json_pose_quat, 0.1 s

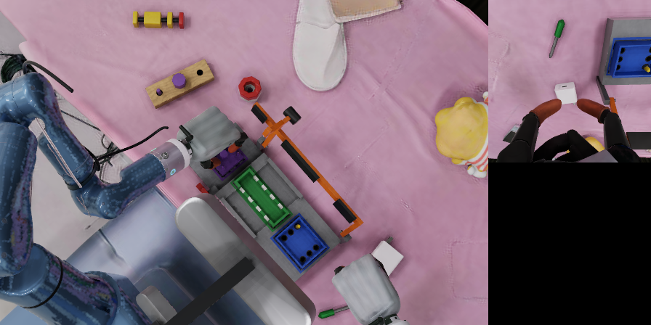R 353 -169 134, 31 -3 -95, 6 100 -1, 21, tips 28 105 112, 23 122 138, 4 69 73, -14 77 68, -33 79 67. L 339 177 48, -2 -26 -97, 100 -3 -2, 25, tips -18 95 116, -2 117 148, 7 71 81, 25 77 72, 45 80 77. Camera 223 -9 1374, 10 11 -99, 74 -67 0
{"right": {"position": [0.353, -0.169, 0.134], "rotation": [0.159, 0.026, 0.987, -0.010], "gripper": 0.021, "thumb": [0.028, 0.105, 0.112], "index": [0.023, 0.122, 0.138], "middle": [0.004, 0.069, 0.073], "ring": [-0.014, 0.077, 0.068], "little": [-0.033, 0.079, 0.067]}, "left": {"position": [0.339, 0.177, 0.048], "rotation": [0.084, 0.709, 0.693, -0.100], "gripper": 0.025, "thumb": [-0.018, 0.095, 0.116], "index": [-0.002, 0.117, 0.148], "middle": [0.007, 0.071, 0.081], "ring": [0.025, 0.077, 0.072], "little": [0.045, 0.080, 0.077]}}

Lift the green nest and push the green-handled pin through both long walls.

{"right": {"position": [0.327, -0.172, 0.114], "rotation": [0.154, 0.073, 0.985, -0.018], "gripper": 0.030, "thumb": [0.028, 0.104, 0.113], "index": [0.023, 0.123, 0.138], "ring": [-0.014, 0.077, 0.067]}, "left": {"position": [0.341, 0.180, 0.058], "rotation": [0.085, 0.709, 0.694, -0.098], "gripper": 0.031}}
